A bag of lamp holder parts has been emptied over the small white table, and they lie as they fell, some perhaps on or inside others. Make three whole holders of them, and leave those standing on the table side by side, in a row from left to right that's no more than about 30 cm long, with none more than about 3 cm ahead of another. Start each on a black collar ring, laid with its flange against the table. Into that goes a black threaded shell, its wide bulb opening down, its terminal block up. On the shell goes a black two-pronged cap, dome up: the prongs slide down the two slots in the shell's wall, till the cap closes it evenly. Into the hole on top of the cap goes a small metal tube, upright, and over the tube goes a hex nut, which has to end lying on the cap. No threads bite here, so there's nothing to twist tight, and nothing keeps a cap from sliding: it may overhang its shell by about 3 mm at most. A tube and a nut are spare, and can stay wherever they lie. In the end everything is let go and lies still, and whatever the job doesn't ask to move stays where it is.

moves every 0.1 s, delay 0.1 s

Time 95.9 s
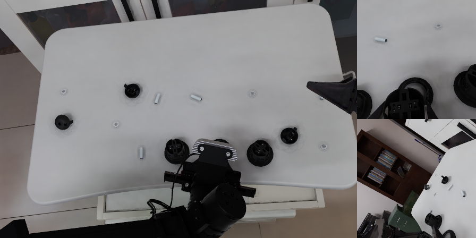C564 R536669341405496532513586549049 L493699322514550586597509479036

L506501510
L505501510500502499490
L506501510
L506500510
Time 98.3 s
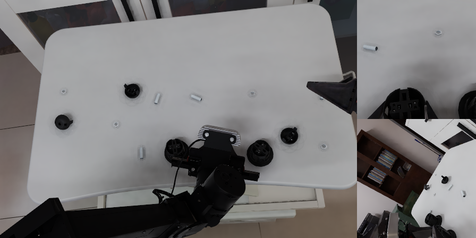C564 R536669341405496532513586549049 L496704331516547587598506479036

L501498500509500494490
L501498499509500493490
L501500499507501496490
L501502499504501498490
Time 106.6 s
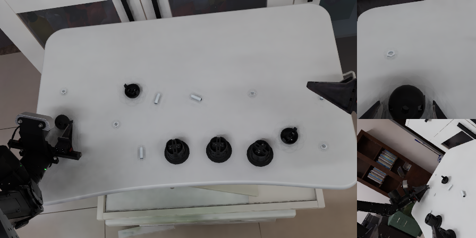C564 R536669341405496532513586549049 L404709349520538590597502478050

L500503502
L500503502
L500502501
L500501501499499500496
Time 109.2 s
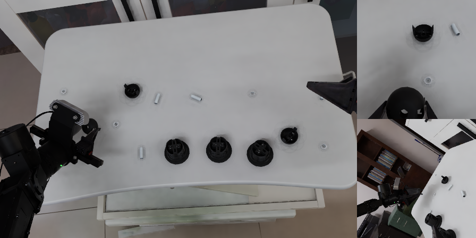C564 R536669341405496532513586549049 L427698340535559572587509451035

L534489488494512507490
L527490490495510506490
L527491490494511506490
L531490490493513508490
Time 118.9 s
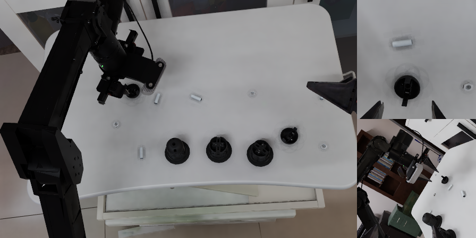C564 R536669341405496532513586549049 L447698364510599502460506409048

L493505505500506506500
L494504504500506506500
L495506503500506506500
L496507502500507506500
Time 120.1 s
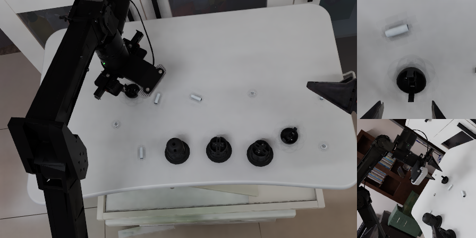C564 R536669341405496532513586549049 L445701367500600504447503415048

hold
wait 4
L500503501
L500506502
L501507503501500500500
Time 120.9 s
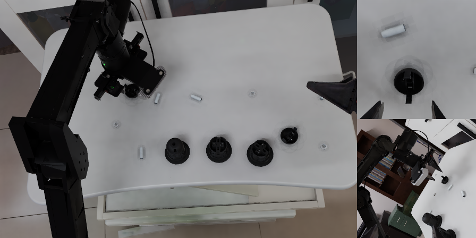C564 R536669341405496532513586549049 L445702366499600502447502416048

L501507502
L501507502
L500505502
L500501503
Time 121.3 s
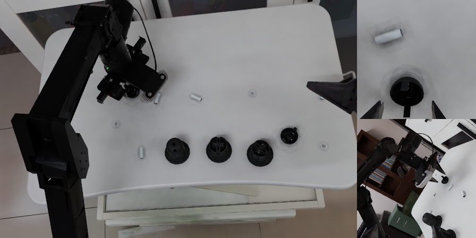C564 R536669341405496532513586549049 L445706366499600502446501416048

L500501503
L500502502
L500504502
L500500503
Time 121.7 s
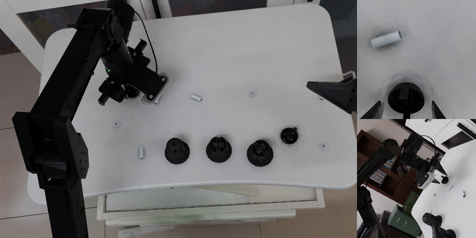C564 R536669341405496532513586549049 L445709366499600501446501416048

L500500503
L500502502
L500504501
L500501502
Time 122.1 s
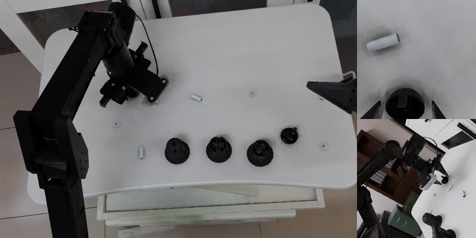C564 R536669341405496532513586549049 L445711366499600502446501416048

L500499502
L500498502501500500500
L500497501
L500497501
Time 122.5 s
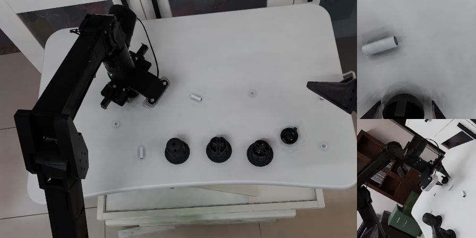C564 R536669341405496532513586549049 L445712366499600502446501416048

L500497501
L500497501
L500497501501500500493
L500497501501500500493
L500497501501500500460
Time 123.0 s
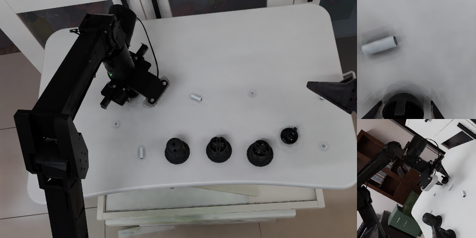C564 R536669341405496532513586549049 L445712366499600502446501416042

L500498501501500500460
L500498501501500500466
L500498501501500500466
L500499501500500500466
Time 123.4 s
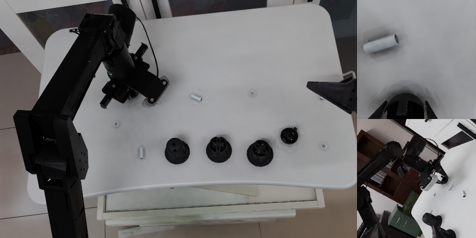C564 R536669341405496532513586549049 L445711366499600502446501416035

hold
hold
hold
hold
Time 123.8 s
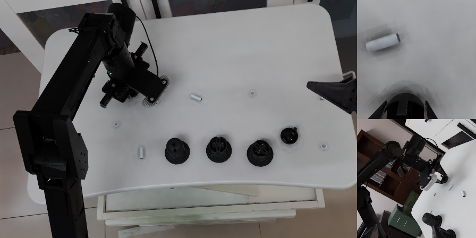C564 R536669341405496532513586549049 L445711366499600503446502416035

R498500498500499500500 L503495499500500497490
R495500497 L505489498500499494490
R491500494500497500500 L515479494502498486490
R487500491500497500500 L523471490504497481490
R491501494 L517478493503498485490
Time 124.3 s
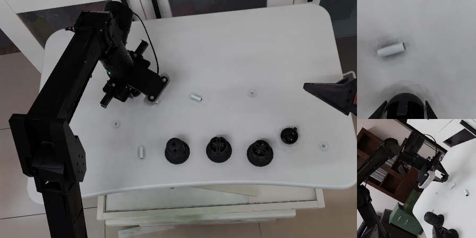C564 R533669340404496529512586550049 L449704364512599504448510415035

R491501494500498500500 L520482492502498485490
R489501493 L525483489502497484490
R490501493500498500500 L524481490503497485490
R490501493500498500500 L526480490504497484490
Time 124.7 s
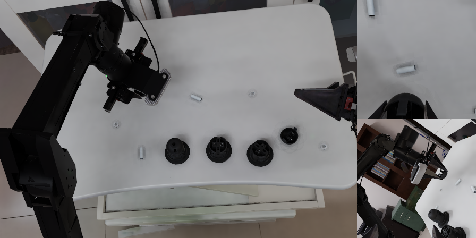C564 R529669337403496526510586550049 L456698360528596507453520414035

R489501493500498500500 L529481487503497483490
R491501494 L526483489502498485490
R491500494500498500500 L527481489503497484490
R491501494500497500500 L529481486503497483490
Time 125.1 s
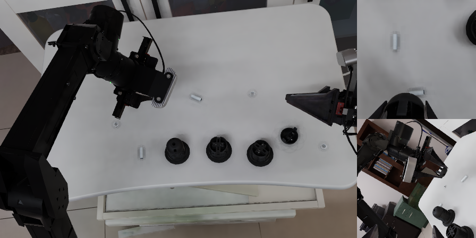C564 R526669335403496523509586550049 L464692355544589511460530413035

R492501494 L527482489503498484490
R492501495500498500500 L528481490503498484490
R491501494500498500500 L530482487503497482490
R493501495 L526483488503498484490
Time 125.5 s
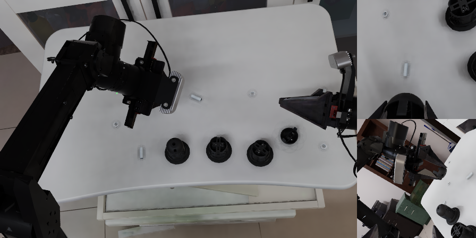C564 R522669333402496520507586551049 L473687349558580515469539413035

R493501495500498500500 L528480489503498483490
R493501495500497500500 L530480488503498482490
R494500495 L525482490503498485490
R493500495500497500500 L525481490504498483490
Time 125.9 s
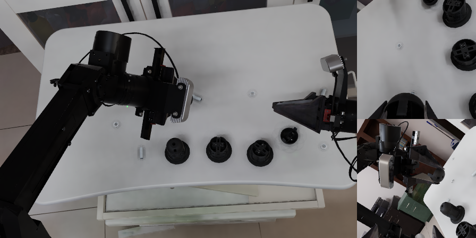C564 R520669331402496517505586551049 L482682344570569518477546414035

R492501494500496500500 L526480488504498480490
R491501494500496500500 L529477487504498477490
R492501494500496500500 L528475488505498476490
R492500494500496500500 L525477489505498476490
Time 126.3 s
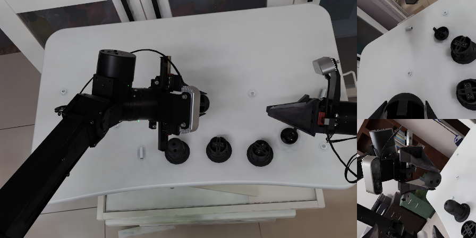C564 R517669329401496513503586551049 L491676338584549524494553415035

R492500494500496500500 L523477490506498476490
R493500495500495500500 L519477491506498476490
R493501495500495500500 L517477491506498476490
R494501495500496500500 L514478491506498475490
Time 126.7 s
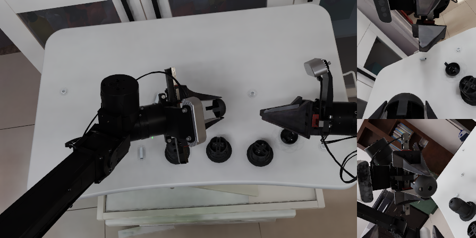C564 R514669328400496508500586552049 L498671333593523529512556418035

R494501495500496500500 L513479491506498475490
R496500497 L510481493506497476490
R498500499 L508483493505497477490
L503486496504498484490
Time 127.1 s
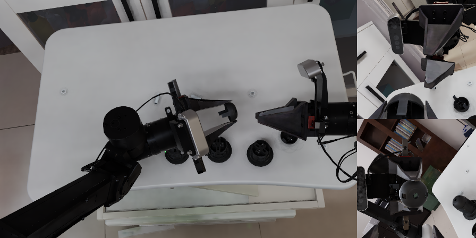C564 R513669327400496505499586552049 L502668330595499532527554421035

L502491498502498490490
L502498499501499493490
L503504499499499494490
L502503499499499495490
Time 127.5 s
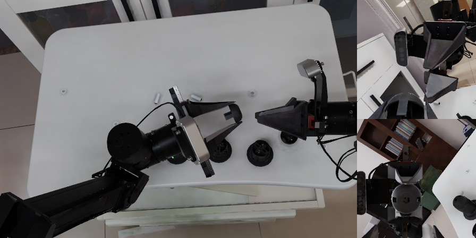C564 R513669327400496505499586552049 L504667329594487533535551421035

L502502498499499495490
L502503498499500495490
L501502499500500496490
L500498500501499497490
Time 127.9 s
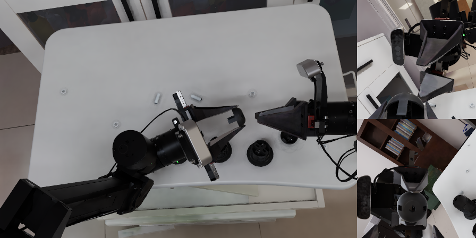C564 R513669327400496505499586552049 L505669328593484533536548420035

L499497500
L499498500
hold
hold
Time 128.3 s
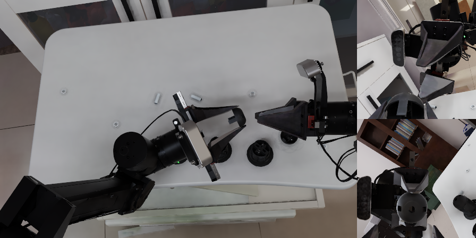C564 R513669327400496505499586552049 L505668328593483533537548421035

hold
hold
R497501501500501500505
R495501503500501500505
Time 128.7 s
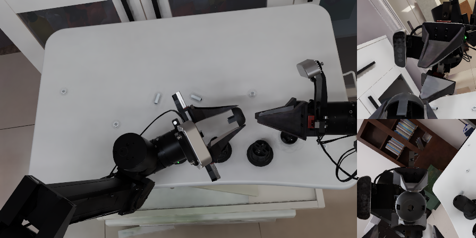C564 R512669327400496504499586551050 L505668328592482534538548421035

R493502504
R495502505
R494502504
R493501504
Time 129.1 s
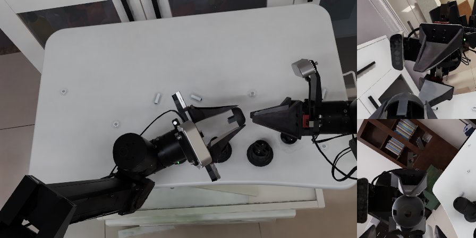C564 R510669328400496504498586552053 L505668328592482534538548421035

R492501503499502499500
R495501503
R495501502
R494499501
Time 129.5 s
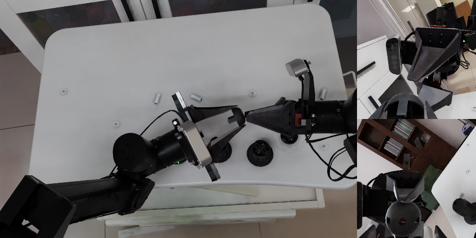C564 R508670328400497505500587550053 L505668328592482534538548421035

R492498500
R494499501
R496499501
R497499501501500501500
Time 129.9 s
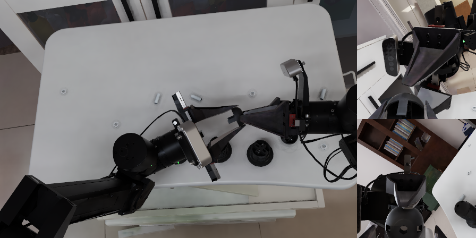C564 R506669328400496505500586550053 L505668328592482534538548421035

R498500501
hold
R499499500500500500494
R499499500500500500494
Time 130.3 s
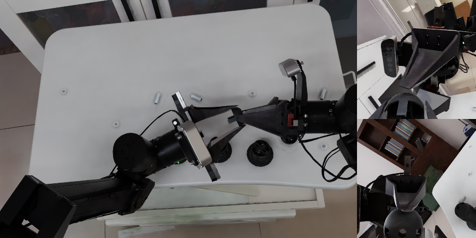C564 R505669328400496505499586551051 L505668328592482534538548421035

R500500500500500500489
R500500500500501500492
R500500500500501500460
R500500500500501500460
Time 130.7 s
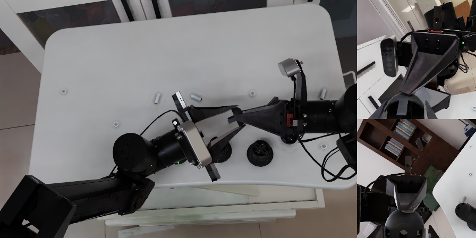C564 R505669328400496505499586551034 L505668328592482534538548421035

R500500500500500499466
R500500500500500499466
R500501500500500500466
hold
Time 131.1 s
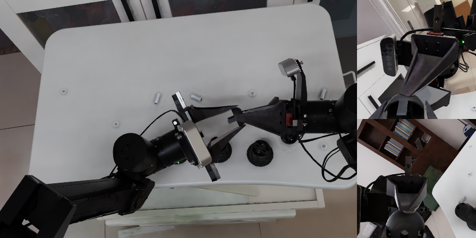C564 R505669328400496505499586551034 L505668328592482534538547421035

hold
hold
hold
L500500500499500500516
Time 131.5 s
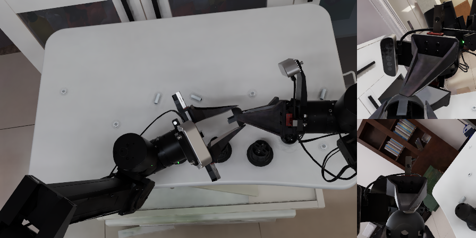C564 R505669328400496505499586551034 L505668328592482534538548421035

L500499500499500499516
R499509500502501493490 L495500500494501497513
R498518500504501487490 L490500501489502496500
R497518499508500483490 L484501502483502494500
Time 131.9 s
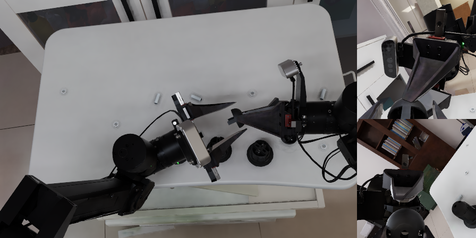C564 R505671328400500506503586552034 L504668328592482534539544419049

R497516497511499481490 L480500503480502493500
R497511496513497481490 L478501505479502492500
R498510496514497481490 L478501505479502492500
R499509497514496481490 L478501504479502492500
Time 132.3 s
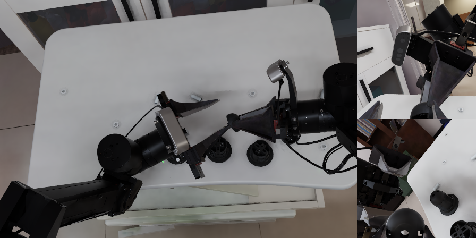C564 R503676328403523506522576561034 L497668330591482537540521411049

R499507496514495482490 L478501503479502493500
R499507496513493482490 L478502503478503493500
R499507497513493482490 L478503504478503493500
R499508497512492482490 L479503504478502492500
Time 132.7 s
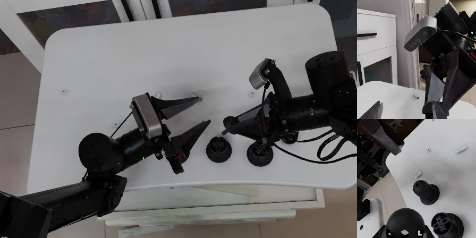C564 R502678328411546506535556575034 L487668333590485541540491409049

R499509497511491482490 L479503503478502492500
R499509496511490482490 L478502503478502493500
R500509496511490483490 L478502504478502493500
R500508496510489483490 L478503504479502493500
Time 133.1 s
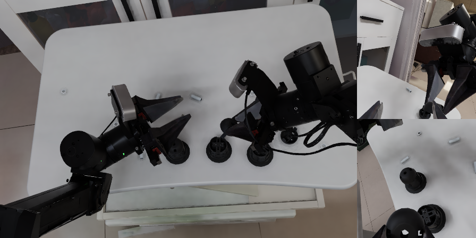C564 R501681328424564505537537585034 L478668335589488544537464414049

R501508497509489483490 L479502504479502492500
R501507496509488483490 L480501504480501492500
R501507496508488483490 L481500504480501492500
R501507496508487483490 L482501504480501493500
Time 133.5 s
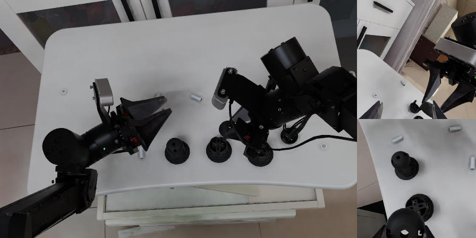C564 R500683329436577504532521592034 L471669337588491546533443425049

R502507496507487484490 L485501503481502493500
R503505496504491490490 L491501502486502495500
R503504496503491491490 L493500501488501496500
R502503497503491490490 L492500502488501496500
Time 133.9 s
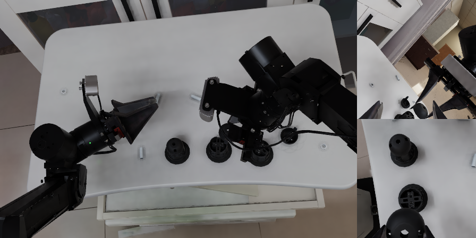C564 R500685329451587504521508597034 L466669338588494547528426439049

R501503496503491490490 L491500502487501495500
R502502495501494493490 L495501501491501497500
R500501497501494495490 L496500501493500497500
R498500498502493495490 L494498502493500497500
